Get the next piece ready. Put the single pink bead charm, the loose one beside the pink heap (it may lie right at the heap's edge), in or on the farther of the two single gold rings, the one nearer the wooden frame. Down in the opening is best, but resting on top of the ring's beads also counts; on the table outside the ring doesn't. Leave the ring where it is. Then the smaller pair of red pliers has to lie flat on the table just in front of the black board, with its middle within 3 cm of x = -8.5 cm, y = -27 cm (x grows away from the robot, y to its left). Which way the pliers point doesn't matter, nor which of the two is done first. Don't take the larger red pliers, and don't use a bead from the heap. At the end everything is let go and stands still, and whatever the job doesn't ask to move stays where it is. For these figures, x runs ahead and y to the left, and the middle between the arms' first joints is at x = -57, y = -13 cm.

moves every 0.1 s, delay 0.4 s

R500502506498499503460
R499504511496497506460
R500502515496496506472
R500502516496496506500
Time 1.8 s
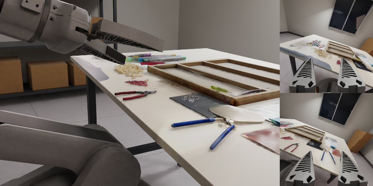C516 R500521398583537541553468421119e378472298 L440521517583537542553471421119e286475461

R502499511498498503500
R504497511497498502500
R500502513496497505500
R504498515496496504500e550540516
R506496515496497504500e559536518
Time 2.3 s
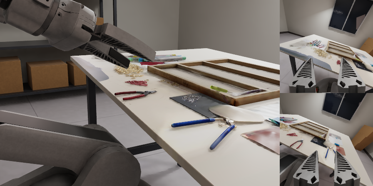C516 R500524403577549542560470426072e387483300 L440521517583537542553471421119e286475461

R507496512496497503500
R509495513496497502500
R507497513496497503500e563493502
R507497514496497503500e567471492
R505500514495497505500
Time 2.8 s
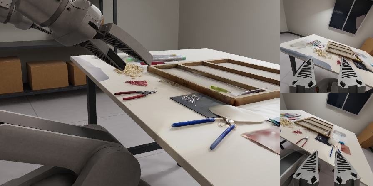C516 R497528410567561542567473431072e409494305 L440521517583537542553471421119e286475461

R504501512496497504500
R503503511495496504500e545457499
R501504512495496506500
R505500514496497505500
R505500514496497504500
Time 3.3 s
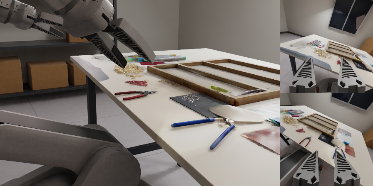C516 R498528416560569541573475436072e437485305 L440521517583537542553471421119e286475461

R505500511496497503500
R512490516497497502500
R515486520497497502500e534499523
R513486524497496503500e537494526
R513486526496496504500e541485529
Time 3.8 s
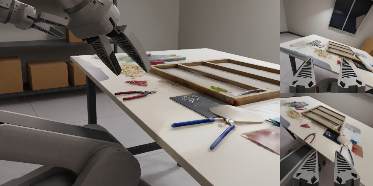C516 R494535421546580538580481443072e455468308 L440521517583537542553471421119e286475461

R513485525496496504500e541475530
R512485526495496504500e543467534
R512485526494495505500e544466538
R513486526493494505500e542468541
R515487525493494504500e538471541
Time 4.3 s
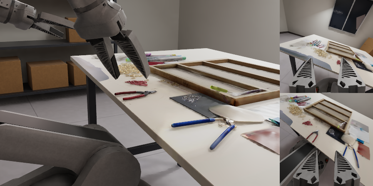C516 R494538426537585537583486446072e467466316 L440521517583537542553471421119e286475461

R515485523496495502500e528477533
R509490521498496503500
R501500516497497506500
R499505514496496507500
R499505514495496506500e515483528
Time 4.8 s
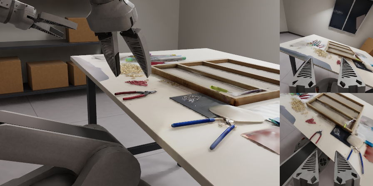C516 R497537435526592531588491453072e480459329 L440521517583537542553471421119e286475461

R498504512496497505500e512480523
R503497516498501503500
R502501515498504503500
R501505515498505503500
R500505513498505503500e507483519
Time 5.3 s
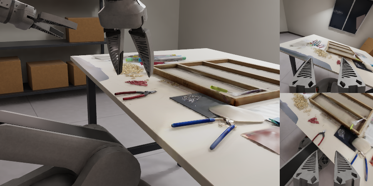C516 R496539441514596525591498459072e487454341 L440521517583537542553471421119e286475461

R499505513498508502500e506480519
R504499518499511500500
R503502517499512500500
R500504510499508501500
R499506509499508501500e502484515
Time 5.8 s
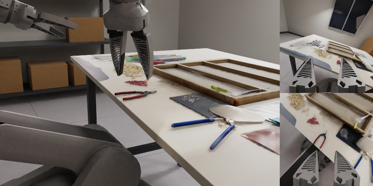C516 R495542447510597520587501450072e491449351 L440521517583537542553471421119e286475461

R499508510498510502500e502481518
R503501516499510500500
R502502513499509500500
R500505509499508501500e500487515
R499506508499507501500e500484515
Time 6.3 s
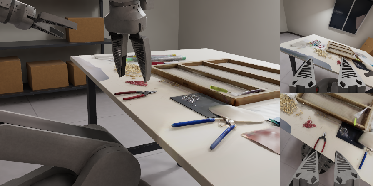C516 R495545452511598516576502435072e493444359 L440521517583537542553471421119e286475461

R503500511500507499500
R501501509500506500500
R500504505499506501500e499486514
R500505505499505501500e498483515
R504498508500504499500
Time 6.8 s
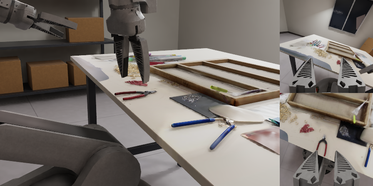C516 R496547458512598513567501425072e493438367 L440521517583537542553471421119e286475461

R502499506500504500500
R501502504499504500500
R500503504499504500500e498490512
R498503505499504501500e497489512
R502500506500504500500
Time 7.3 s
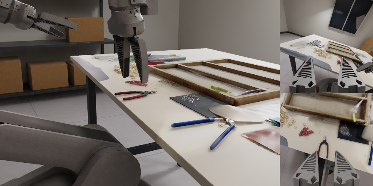C516 R496548460512599511560501420072e493434372 L440521517583537542553471421119e286475461

R502501506500504500500
R500502504499504500500
R499503504499504500500
R499503505500504501500
R499503504500504501500
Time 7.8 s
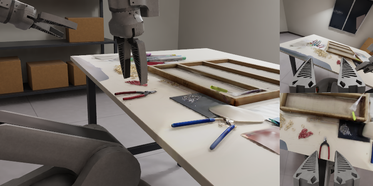C516 R496550462512599509554501416072e492433377 L440521517583537542553471421119e286475461

R499502503
R499501502
hold
hold
hold
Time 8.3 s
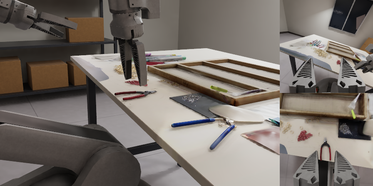C516 R496551463512599507550500413072e492434379 L440521517583537542553471421119e286475461

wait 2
R501503501
R501507502
R501509502500499500500
R502508502
R502508501500498500500
R501508500
R501507499
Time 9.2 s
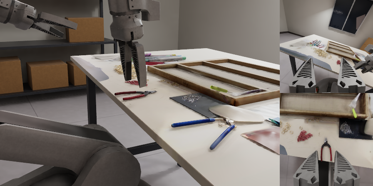C516 R496553465511599507549501413072e492435380 L440521517583537542553471421119e286475461

R501506499
R501507499499498499500
R501507499
R500507499
R501506499
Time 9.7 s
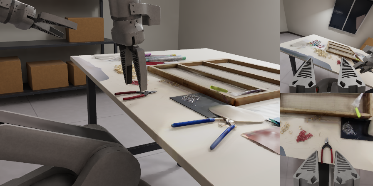C516 R496555465511599508550501413072e492437381 L440521517583537542553471421119e286475461

R501506499
R501506499
R501506499
R502506499
R502506499
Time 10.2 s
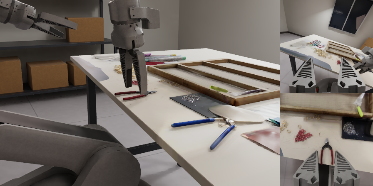C516 R496558466512599507551500414072e492438382 L440521517583537542553471421119e286475461

R502505499500500500495
R502503499500500500495
R502502498500500500491
R501501498500499500491
R501501498500499500491
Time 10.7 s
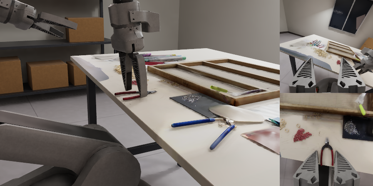C516 R496560466511599507551500414070e492439383 L440521517583537542553471421119e286475461

R500501499500500500491
R500500499500500500491
R500500500500500500491
R501500500500500500491
R501500500500500500491
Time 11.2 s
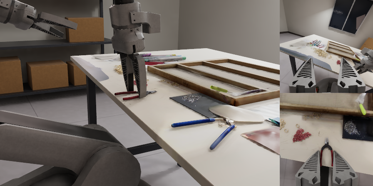C516 R496560465511599507551500414051e492440382 L440521517583537542553471421119e286475461

R500500500500500500495
R500500500500500500495
R500500500500500500495
R500500500500500500506
hold
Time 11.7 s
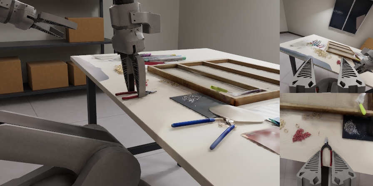C516 R496560465511599507551500414046e492439382 L440521517583537542553471421119e286475461

hold
R501494499500498500500
R501488498
R502484498500497499500
R502483498500497500500
R501486499500497500500
R504491495501495500500
R505494491501493500500
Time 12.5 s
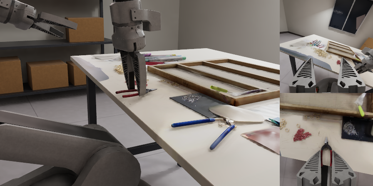C516 R497557464511599507554500416046e492438381 L440521517583537542553471421119e286475461

R507496487500492500500
R507496487500492500500
R505497491500494500500
R505498491500494500500
R506498489500493500500e500492492
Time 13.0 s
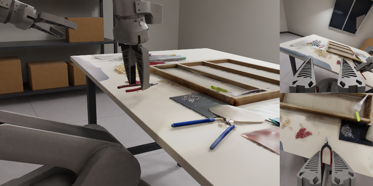C516 R499554461510599509562500422046e492435377 L440521517583537542553471421119e286475461

R506498486500493500500e500492490
R507497488500493500500
R506498488500493500500
R507499487500493500500
R507499487500493500500
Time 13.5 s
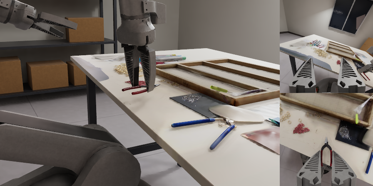C516 R501553455509599510571500430046e492433372 L440521517583537542553471421119e286475461

R506499487500493500500
R506498487500493500500
R506498487500493500500
R506499488500493500500
R505500488500493500500
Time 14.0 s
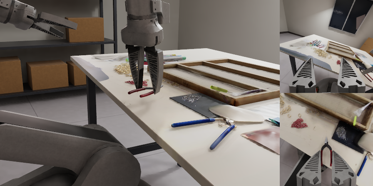C516 R505553449508599511580500440046e492432367 L440521517583537542553471421119e286475461

R505500488500494500500e500506488
R505499489500494500500e500507489
R503500491500495501500
R502501492500495501500
R502502496501496500500
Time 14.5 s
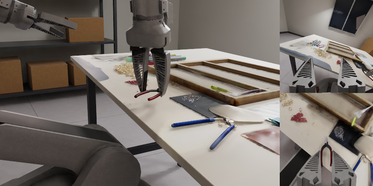C516 R508553442507599511587499450046e492432362 L440521517583537542553471421119e286475461

R501504498501497500500
R499505499500497501500
R499505499
R500505499500498500500
R501504500500497500500
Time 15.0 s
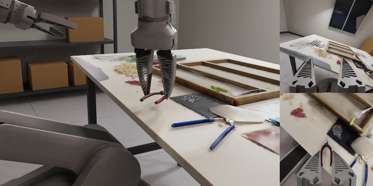C516 R510554439506599512591500458046e492434359 L440521517583537542553471421119e286475461

R500504500
R500504500501498500500
R500504500
R500503501501499500500
R500503501
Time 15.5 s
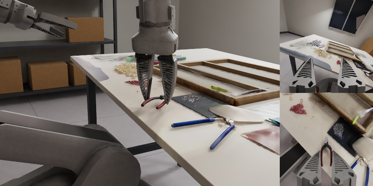C516 R510557438505599512592500461046e492436358 L440521517583537542553471421119e286475461

R499504502
R499505502
R500505502500499500500
R500505501
R500503501
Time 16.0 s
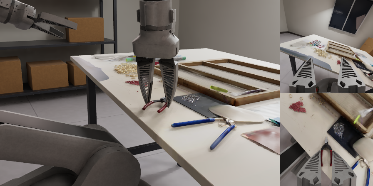C516 R510559437505599513593500463046e492437358 L440521517583537542553471421119e286475461

hold
hold
hold
R500501501500500500523 L505503498502505505460
R500501501500500500523 L511505497503511509460
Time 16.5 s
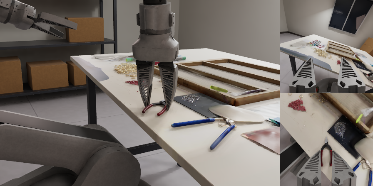C516 R510560437505599512593500464046e492438358 L440521517583537542553471421119e287475463

R500500501500500500514 L512502495503510507460
R500500500 L500500500500500500460
L500500500500500500460
L500502501501501501468
L502501499501502501483
L501500500500500500494
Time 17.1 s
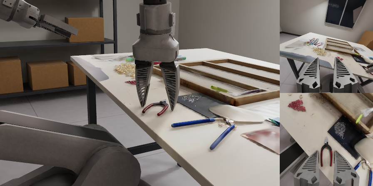C516 R510560437505599512593500464067e492438358 L443523516583542536548477415042e288477468

hold
hold
hold
hold
R500494500 L503502498500503503500
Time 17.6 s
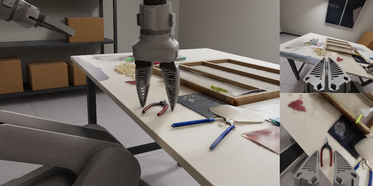C516 R510560437505599512593500464067e492437358 L443523517583542536548478415008e288477469

R500488500 L505503497501506505500
R501485501 L508501497503507505500
R501484501 L509501497503507505500
R501487501 L507500498503506504500e506499528
R502487498 L506500499502505504500e505496527
R502487495 L506502499502505504500
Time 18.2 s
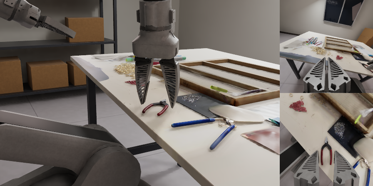C516 R510557437505599512593500464067e492436357 L444524516583547532544481412008e289478474

R501486494 L506502500503505504500
R502486493 L506502500502505504500
R502487493e498499490 L506502499502505504500
R503487493e498499491 L506502500502505504500e509494526
R504491490 L506502500502505504500e510492527
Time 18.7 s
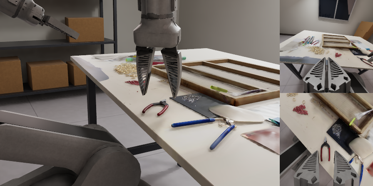C516 R511551435505599512593500464067e491433355 L447525515582552526537487408008e293479486

R505494487 L506502500503505504500
R505495486 L505502500503505505500
R504496485 L505501500502506505500
R504495486 L507501501503506504500
R504496487 L506501501502505503500
